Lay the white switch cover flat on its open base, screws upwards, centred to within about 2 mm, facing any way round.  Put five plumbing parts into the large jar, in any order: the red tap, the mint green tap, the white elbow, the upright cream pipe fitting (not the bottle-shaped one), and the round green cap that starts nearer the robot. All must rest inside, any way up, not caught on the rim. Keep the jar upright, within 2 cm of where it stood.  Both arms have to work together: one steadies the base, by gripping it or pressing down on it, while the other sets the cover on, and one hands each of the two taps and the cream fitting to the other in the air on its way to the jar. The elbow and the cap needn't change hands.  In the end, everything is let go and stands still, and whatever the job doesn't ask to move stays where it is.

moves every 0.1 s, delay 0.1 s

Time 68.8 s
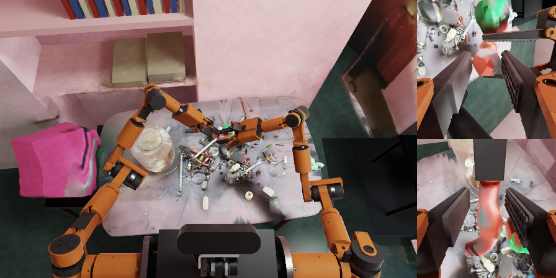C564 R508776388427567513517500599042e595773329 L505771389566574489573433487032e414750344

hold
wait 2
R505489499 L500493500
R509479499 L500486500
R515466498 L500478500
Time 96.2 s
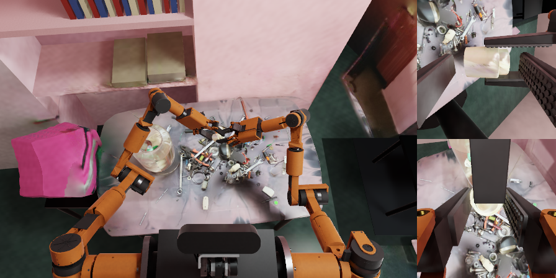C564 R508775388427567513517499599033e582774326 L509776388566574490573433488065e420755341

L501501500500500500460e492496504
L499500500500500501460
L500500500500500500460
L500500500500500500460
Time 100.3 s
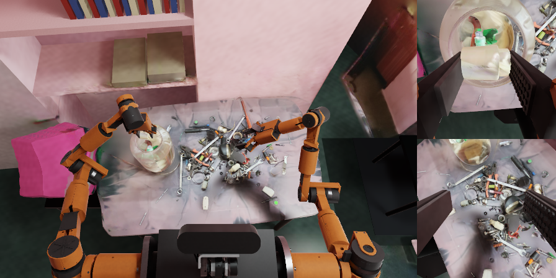C564 R536790383448584516553517583071e596777322 L434775389499599513600500500042e382738345

R574623445481529477500e539545432
R574612431482527477500e538537428
R569594425485523478500e535527430
R560572429489518480500e530517437
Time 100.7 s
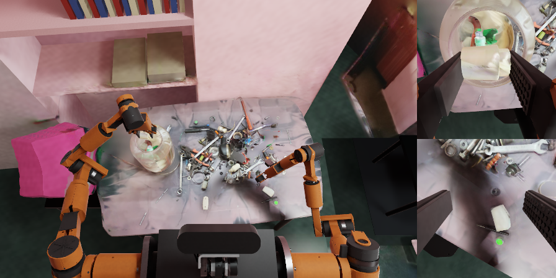C564 R567837356484599506586511549071e611793295 L434775389499599513600500500042e382738345

R545549441493512485500e523510451
R526527464496506492500e514504470
R510510486498502497500e505501488
R502502497
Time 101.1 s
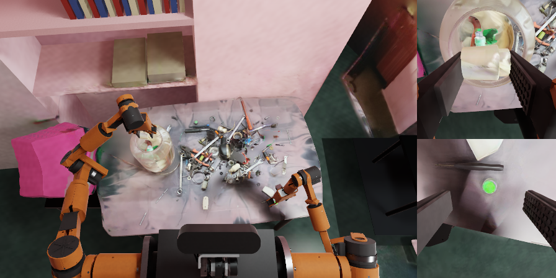C564 R581851339500600500592500539071e618797280 L434775389499599513600500500042e382738345

hold
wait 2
R499504501500500500495 L499505500500500500507
R499508502500500500495 L498511501
R499506502500500500495 L499508501
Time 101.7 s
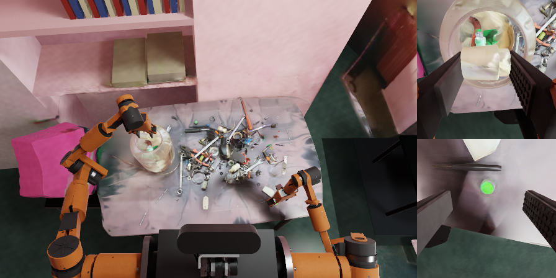C564 R581852340500600501592500538067e618797279 L433777389499599513600500500042e382739345

R499506502500500500493 L499508501
R498508503500500500493 L499511501
R499509502500500500493 L500512501
R500510500500499500493 L500512501
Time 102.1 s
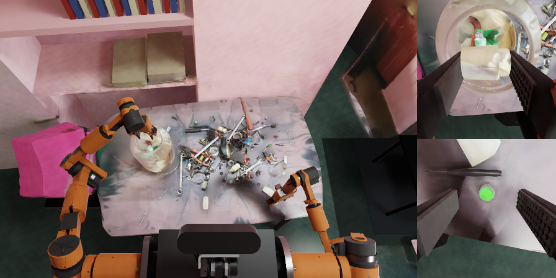C564 R580856341500600501592500538059e618797279 L433781390500599514600500500043e381742343

R500510499500499500493 L499512501
R500509500500500500493 L500512502
R500505500500500500493 L500512502
R500501500500500500493 L500512501
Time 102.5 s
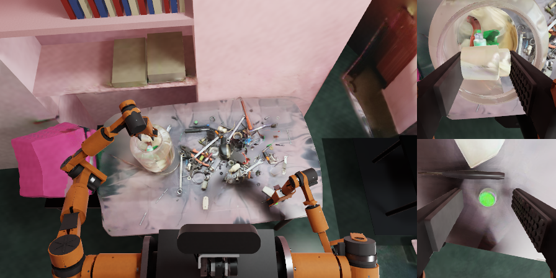C564 R580859341500600501592500539050e618797278 L433786391500599514600500500043e380744342

R500500500500500500493 L500512501
R499501500500500500493 L500512501
R500501500500500500493 L499512501
R500500499500500500493 L499512501
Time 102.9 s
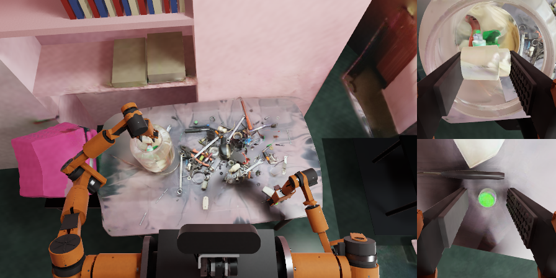C564 R580859341500600501592500539040e618797278 L433791391500599514600500500043e380747341

R500500500500500500493 L500512501
R500500500500500500493 L500513501
R500500500500500500493 L500513502
R500500500500500500493 L500512502
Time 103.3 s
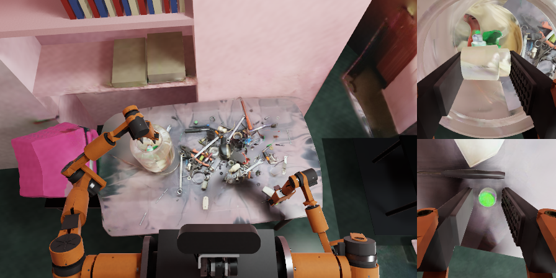C564 R580859341500600501592500539029e618797278 L433797392500599514600500500043e379749339

R500500500500500500493 L500507500500499500514
R500500500500500500493 L500502499500499500512
R500500500500500500493 L500500500500500500509
R500500500500500500493
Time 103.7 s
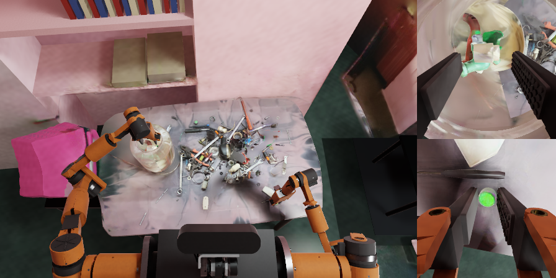C564 R580859341500600501592500539019e618797278 L433799392499599514600501501053e379750338

R500500500500500500493
R500500500500500500495
R500500500500500500495
R500493500500500500507 L501493499
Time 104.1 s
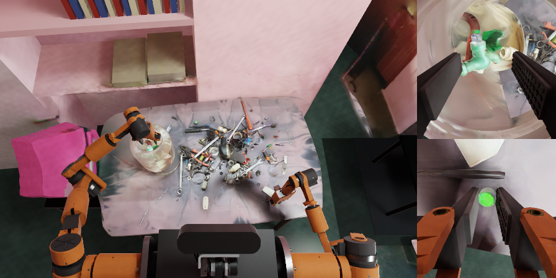C564 R580859341500600501592500539018e618797278 L433799392499599514600501501053e379750339

R501486501 L502485498
R501475500 L502473497
R501465501 L501465496
R500459500 L501459495500500500519
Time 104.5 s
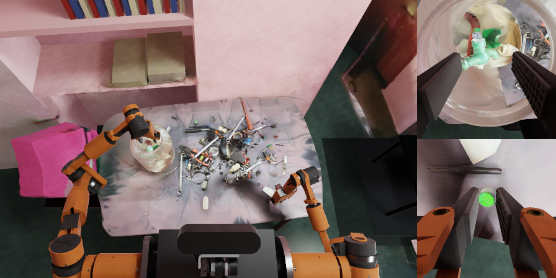C564 R581850341500600500592500539018e617796282 L433789390499599513600501501053e380745341

R498455500 L501455495500500500519
R481458507506497504500 L482459499500501500514
R465461514513494509500 L464464502
R460463515514494510500 L459465503
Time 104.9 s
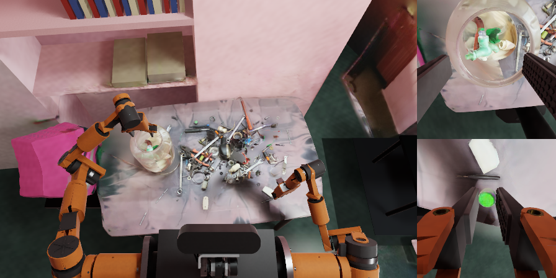C564 R573831344494599509590502543018e614795289 L426771389499599513600501500071e377735344

R460462515514494510500 L460465503
R460463514514493510500 L461465502
R460463514514493510500 L461465502
R460462514514493510500 L461465503e486481497
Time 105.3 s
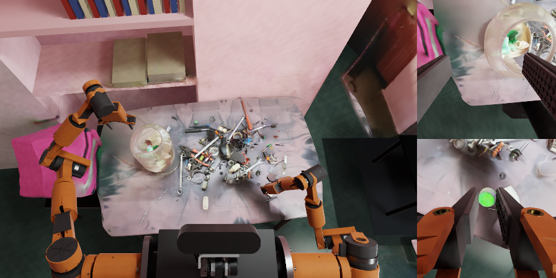C564 R555815350477593528585505552018e608796290 L409756390499599513600501500071e368726343

R460462514513494510500 L461465503e489482497
R478478508507497505500 L478480501
R495495502 L495495500
hold
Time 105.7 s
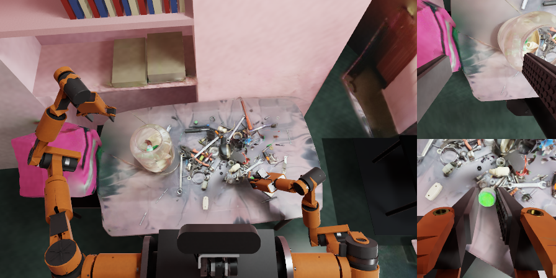C564 R544805354466586538581506558018e604796292 L399747391499599513600501500071e364720342

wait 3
R496499503501500501500e499500501
R483495511502499503500e495498506
R467491522504499505500e489496514
R452487531506500507500e484494520
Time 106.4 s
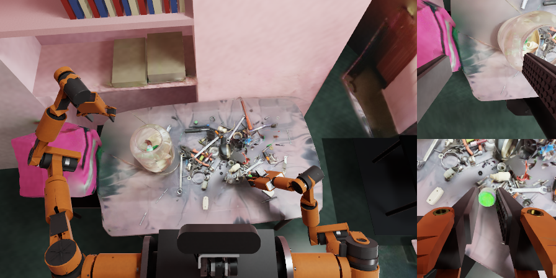C564 R538803359463584540581508558018e601794296 L399747391499599513600501500071e364720342

R438481536507500508500e479491525
R427476539508498509500e475487530
R418474539510498510500e473484531
R413471537511498510500e472482531
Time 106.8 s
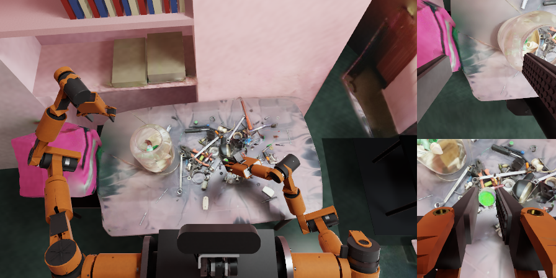C564 R507794375452573549579512560018e591789307 L399747391499599513600501500071e364720342

R411470532512496509500e471478532
R411469528513496509500e472475532
R414470522513495508500e472473530
R420473516514494507500e472473527
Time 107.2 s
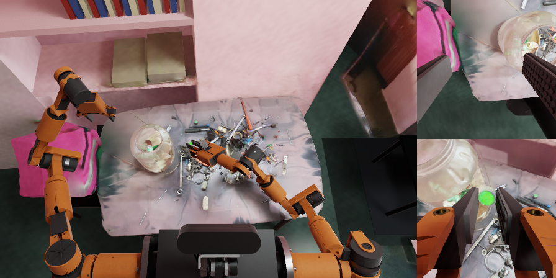C564 R469782387440556557574511566018e580780320 L399747391499599513600501500071e364720342

R427476510514494506500e475473523
R436477507513494505500e476473521
R447483505511495503500e479475517
R458486502509496503500e483480512
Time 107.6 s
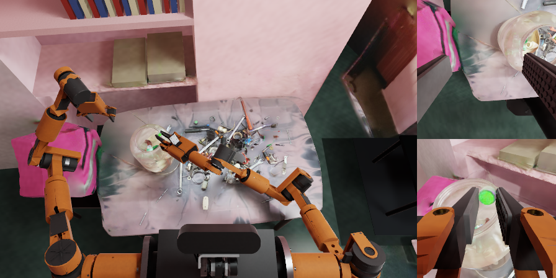C564 R441773391431540561568504573018e571770329 L399747391499599513600501500071e364720342

R471489500508496502500e489486509
R484494499505497500500e494492505
R494497500e497497502
hold
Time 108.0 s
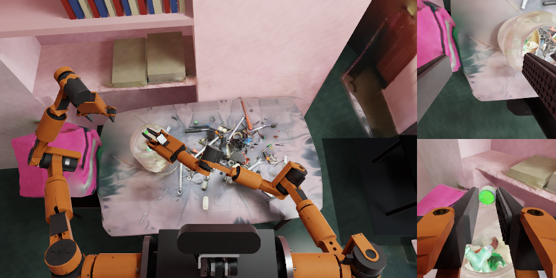C564 R433770391429534561565500576018e567765332 L399747391499599513600501500071e364720342

hold
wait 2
R500506500
R501511501
R501512501e496518482
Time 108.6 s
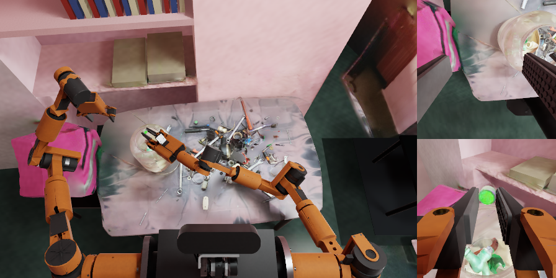C564 R433771390428534561564499576018e566766330 L399747391499599513600501500071e364720342

R500512500e493521477
R501513500
R500512499
R500512500e497511487
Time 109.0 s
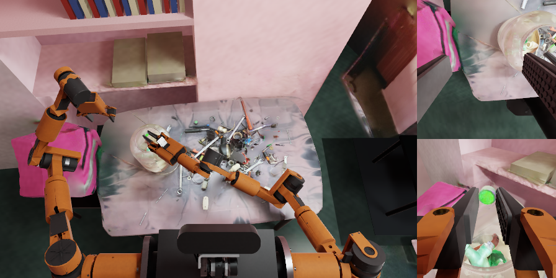C564 R433776391428534561565499576018e565772324 L399747391499599513600501500071e364720342

R500512500e496512485
R500512500
R500511499
R500512500
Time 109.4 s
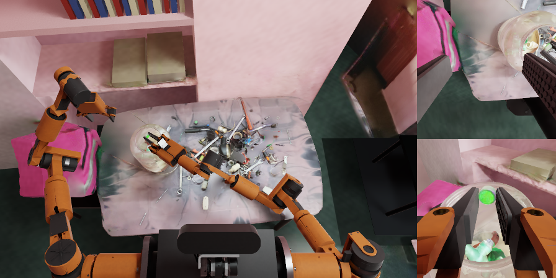C564 R433781391428534561565499576018e565775321 L399747391499599513600501500071e364720342

R500512500
R500506499500500500514
R500502500500500500514e498503495
R500500500500500500511e498503496
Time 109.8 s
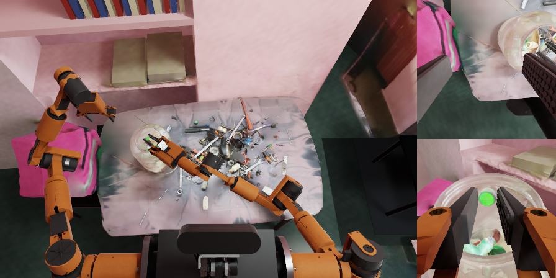C564 R433784391428534561564499576025e565776319 L399747391499599513600501500071e364720342

hold
hold
hold
hold
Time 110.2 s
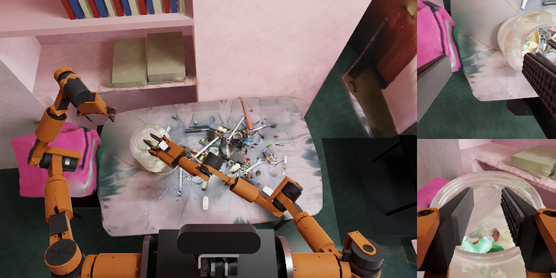C564 R433785391428534561565499576030e564777319 L399747391499599513600501500071e364720342

R499493499
R498485498
R507475494499500501540
R516465490500500501540
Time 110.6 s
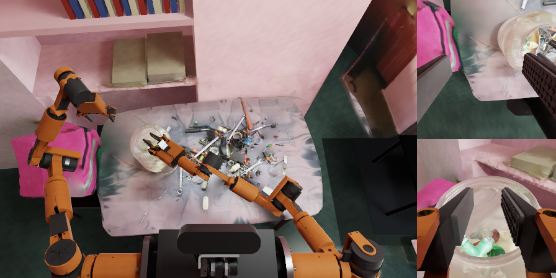C564 R433781390428534561565500576036e564776319 L399747391499599513600501500071e364720342

R523465482500500500531
R528468477499501499513
R516481486
R504496497
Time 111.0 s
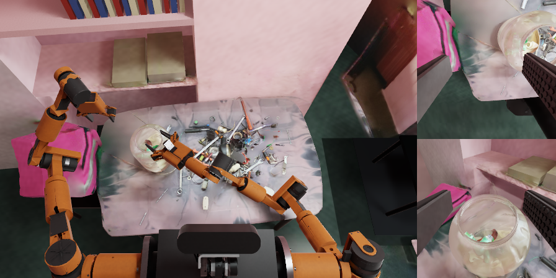C564 R442764382428533561565500576070e568776321 L399747391499599513600501500071e364720342

hold
hold
hold
hold
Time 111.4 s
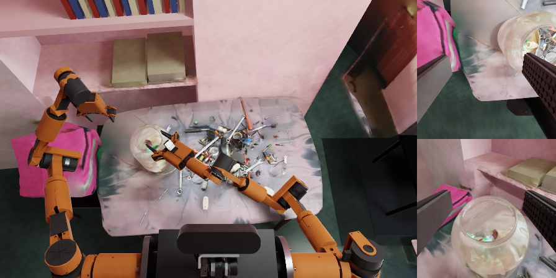C564 R442765382428534561565500576070e568776321 L399747391499599513600501500071e364720342

hold
hold
hold
hold
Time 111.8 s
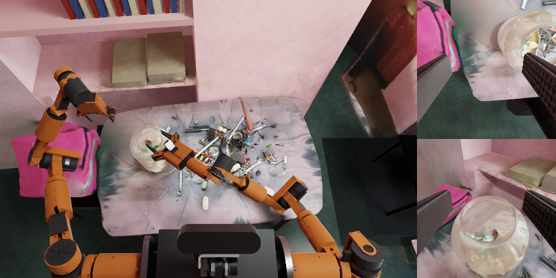C564 R442765382428534561565500576070e568776321 L399747391499599513600501500071e364720342

hold
hold
hold
hold
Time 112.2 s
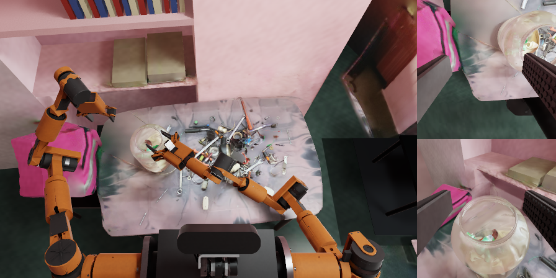C564 R442765382428534561565500576070e568776321 L399747391499599513600501500071e364720342

hold
hold
hold
hold
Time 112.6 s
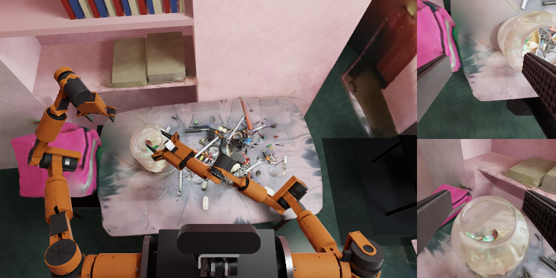C564 R442765382428534561565500576070e568776321 L399747391499599513600501500071e364720342

done
